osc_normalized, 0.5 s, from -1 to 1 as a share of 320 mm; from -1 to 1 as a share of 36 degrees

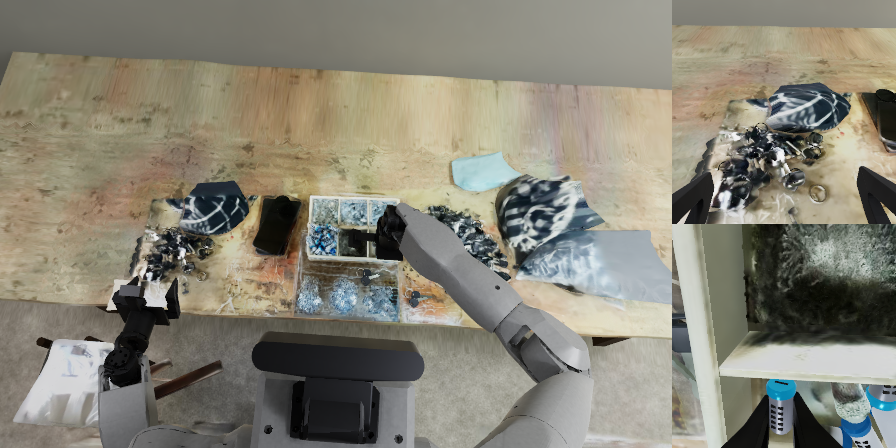R 525 -104 15, -7 8 -99, 100 2 -7, 14. L 367 427 174, 94 -2 -34, -1 -100 3, 89. Camera 73 3 1331, 37 2 -93, 7 -100 1

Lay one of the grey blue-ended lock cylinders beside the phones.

[0.000, -0.005, 0.090, -0.002, 0.003, 0.012, 0.94, 0.000, 0.000, 0.000, 0.000, 0.000, 0.000, -0.98]
